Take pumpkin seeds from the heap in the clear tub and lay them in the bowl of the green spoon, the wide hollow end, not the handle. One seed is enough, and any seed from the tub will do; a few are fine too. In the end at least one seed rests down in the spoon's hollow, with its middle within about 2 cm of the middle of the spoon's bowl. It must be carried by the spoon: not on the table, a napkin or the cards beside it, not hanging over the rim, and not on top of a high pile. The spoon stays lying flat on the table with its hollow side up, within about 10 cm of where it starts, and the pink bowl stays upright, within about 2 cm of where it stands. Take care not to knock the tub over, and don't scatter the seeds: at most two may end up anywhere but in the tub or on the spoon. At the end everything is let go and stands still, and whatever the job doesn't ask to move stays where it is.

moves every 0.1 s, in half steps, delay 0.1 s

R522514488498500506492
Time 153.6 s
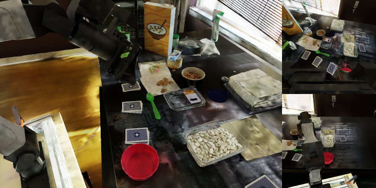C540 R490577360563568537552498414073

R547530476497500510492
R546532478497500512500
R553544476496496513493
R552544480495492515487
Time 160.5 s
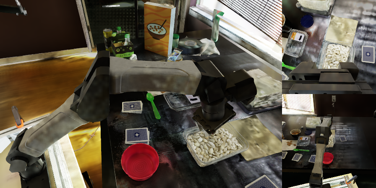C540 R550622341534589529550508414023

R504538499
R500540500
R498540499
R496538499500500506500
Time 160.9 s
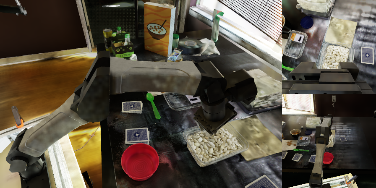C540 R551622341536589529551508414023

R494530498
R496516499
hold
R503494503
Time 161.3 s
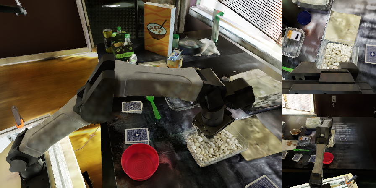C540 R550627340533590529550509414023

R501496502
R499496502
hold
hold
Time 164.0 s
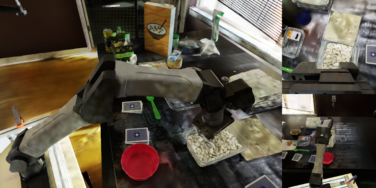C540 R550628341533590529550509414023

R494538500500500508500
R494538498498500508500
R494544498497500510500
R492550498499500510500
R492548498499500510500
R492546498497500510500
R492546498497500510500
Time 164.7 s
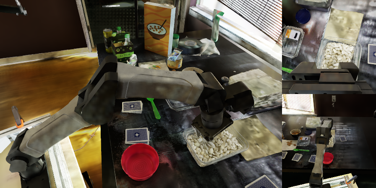C540 R550630341531591529550510414023

R492544498497500510500
R492548498499500510500
R490552497498500512500
R490552497498500512500
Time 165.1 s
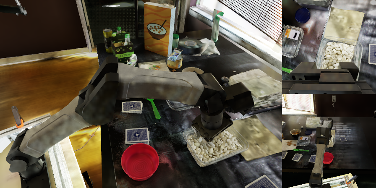C540 R550630341531591529550510414023

R490556499498500512500
R500500500500500500500
hold
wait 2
R498506499499500502488
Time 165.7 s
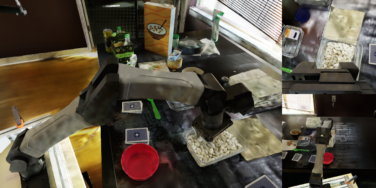C540 R550630341530591529550511414023

R498510499499500502488
R496512499499500502484
R496514499499500504490
R496514499499500504491
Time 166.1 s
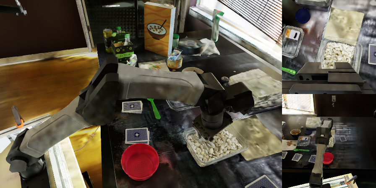C540 R550630341531591529550511414009

R496514499499500504491
R496514499499500504491
R496514499
R496512499
R496512499
R496512499
R496512499
R498512499
R498510499
R496510499
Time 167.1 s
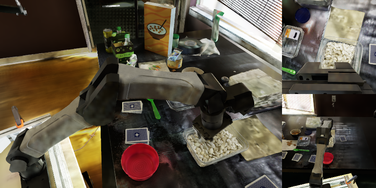C540 R550630341530591529550511414009

R499508498
R499508498
R498508499
R498508499
R498508499
R499508498
R498506499
R498506499
R498506499
R499506498
R498506499
R501488498501500496491
R504470499500500492491
R508442500502500488491
R510414501501500482491
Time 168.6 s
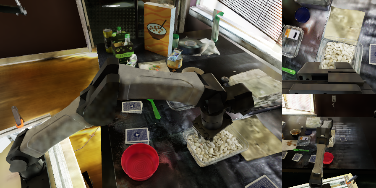C540 R550631341530591529550511414009

R495394525501502484491
R476374551498502485491
R463372568498504485492
R457376587499504483491
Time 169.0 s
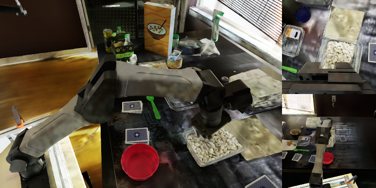C540 R547626344530592527550509414008

R454390591501506484492
R475406562503508484492
R482420555503510484492
R478426558503510484492
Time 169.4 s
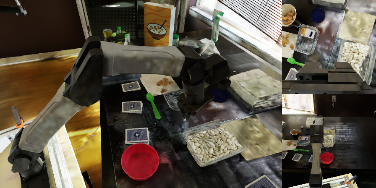C540 R538621358527593526552508415008

R470424566501512484492
R480418559504510480492
R481416572506508479492
R478420573506510479492
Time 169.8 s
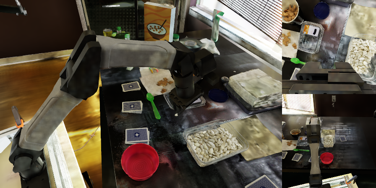C540 R531621366526594521551506414008

R473428576506510479492
R482430561508510481492
R480434567508510481492
R482436568508510479492
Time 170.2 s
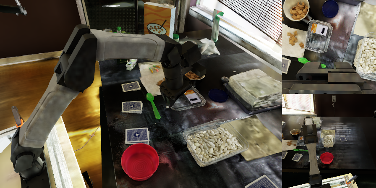C540 R524622376526595519550504413008

R474442574508512481492
R479440563510510482492
R479444569510510482492
R481450570510510482492
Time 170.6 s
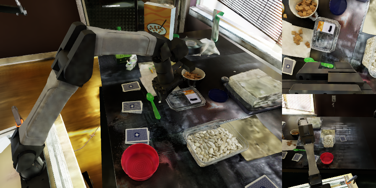C540 R518624385526595516549501413008

R478460575510512482492
R483462564511510484492
R482478561510510486492
R485488556508510488492
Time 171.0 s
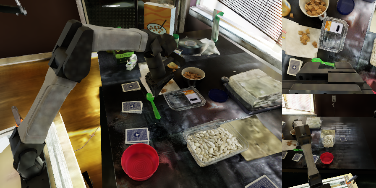C540 R512625394528595515548500412008

R488496553508510488492
R490500549507508490492
R497492539509508492492
R501492532509508492492
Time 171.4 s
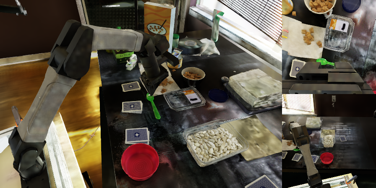C540 R508629399529595513546498411008

R507488527509508490492
R508486528510506488492
R506488529509504490492
R504488528509504490492
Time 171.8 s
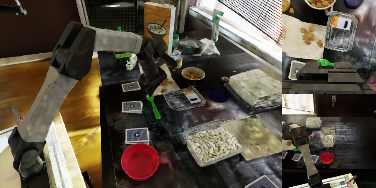C540 R508632400529595512545498411008

R504488528509504490492
R505486526509504490492
R507484527509504490492
R509480526509504490492
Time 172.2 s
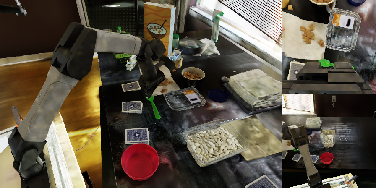C540 R507634401530595512545497411008

R510476522509504492492
R511472520509504492492
R511468520511504491492
R513464520511504491492
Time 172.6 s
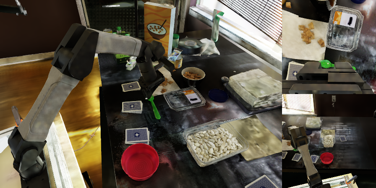C540 R506636402529595511544497410008

R513462520512504489492
R511462518509502490492
R509464517509502492492
R507466512509500492492
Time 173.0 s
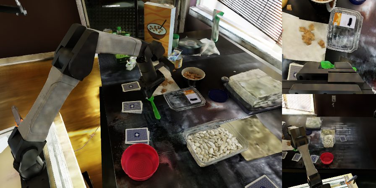C540 R507636403530595512543497410008

R507466511506500493492
R508470507506500493492
R503484503
hold
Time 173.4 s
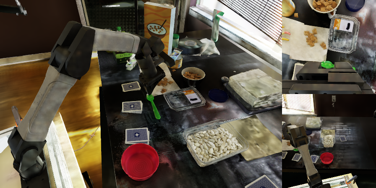C540 R508631404534593515543499410008

R499508498
R497510495
R497510495
R497510497
R497510497
R497510497
R497510497
R497510497
R497508497
R497508497
R497508497
R497508497
R506524508
R513538520498496501492
R513542520
R508536515
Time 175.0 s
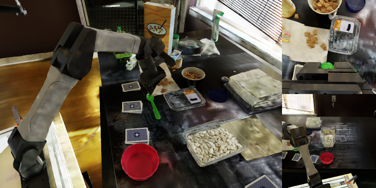C540 R509636406533593514543499410008

R505518510
R510506509
R508504509503498497514
R507504506502498499513
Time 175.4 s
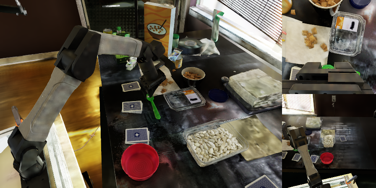C540 R509637406533593514543499410009

R505506504502498499512
R503506503
R503506503
R503504503
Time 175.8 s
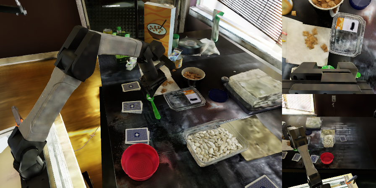C540 R509638407533593515543499410020

hold
hold
R503488503502500499500
R505474506505500497500
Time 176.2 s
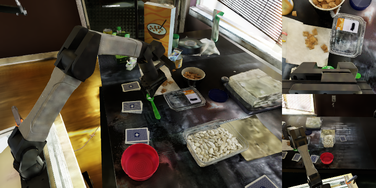C540 R510638407534593515544499410020

R506446508509500492500
R507418511514500489500
R503400509517500486500
R498382508518500482500
R498400508515500486500
R500426508514500489500
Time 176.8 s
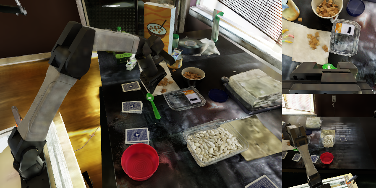C540 R509628407538590520544501410020

R500456508509500492500
R497472503505500497500
R495472503
R496468505505500497500
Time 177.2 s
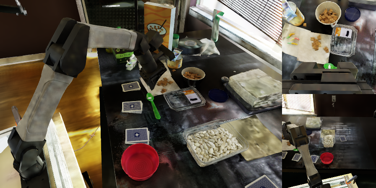C540 R510627407539589521544502410020

R497468503
R497472503
R498478501
R498492499
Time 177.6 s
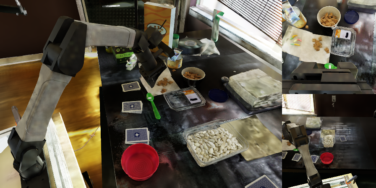C540 R510622408542588523544503410020

R497504497
R497508497
R498508499
R500506500
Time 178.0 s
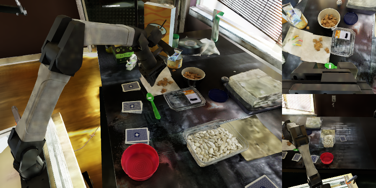C540 R510622408541588523544503410020

R500506500
R502506501
R501506502
R501506502
R501504502
R501504502
R502504501
R501504502
R502504501
R502504501
R500506500
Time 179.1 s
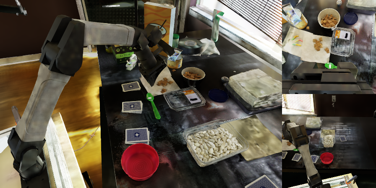C540 R510621408541588523544503410020

R500508500
R500506500
R500504500
hold
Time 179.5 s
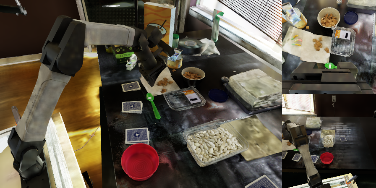C540 R510623408541588523544503410020

hold
hold
hold
hold
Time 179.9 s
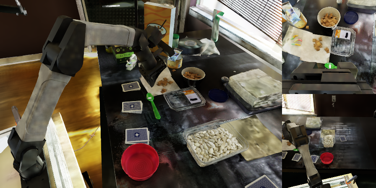C540 R510623408541588523544503410020

hold
hold
hold
hold
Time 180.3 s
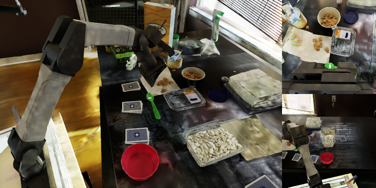C540 R510622408541588523544503410020

hold
hold
hold
hold
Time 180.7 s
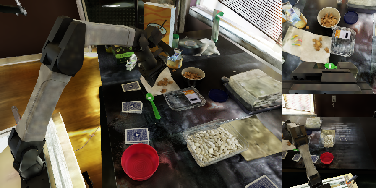C540 R510622408541588523544503410020

done
